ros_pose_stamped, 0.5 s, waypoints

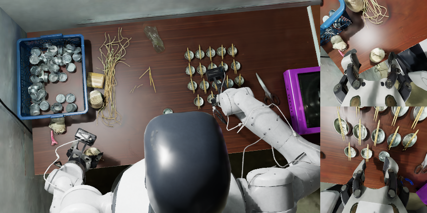R 346 -230 50, 25 4 -97, 18 -98 1, 51. L 198 287 94, 50 -20 -84, -49 -87 -8, 84. Camera 75 36 1562, 17 -2 -99, -11 -99 0
right_pose: {position: {x: 0.3461, y: -0.2297, z: 0.0504}, orientation: {x: -0.988, y: -0.090, z: -0.127, w: 0.009}}
right_gripper: {position: 0.0511}
left_pose: {position: {x: 0.1979, y: 0.2868, z: 0.0937}, orientation: {x: 0.925, y: -0.257, z: 0.278, w: 0.034}}
left_gripper: {position: 0.0837}

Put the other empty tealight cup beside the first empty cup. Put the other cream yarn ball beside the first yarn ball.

right_pose: {position: {x: 0.3333, y: -0.1429, z: 0.0553}, orientation: {x: -0.986, y: -0.107, z: -0.130, w: 0.009}}
right_gripper: {position: 0.0521}
left_pose: {position: {x: 0.2790, y: 0.2602, z: 0.1003}, orientation: {x: 0.859, y: -0.491, z: 0.141, w: -0.023}}
left_gripper: {position: 0.0844}
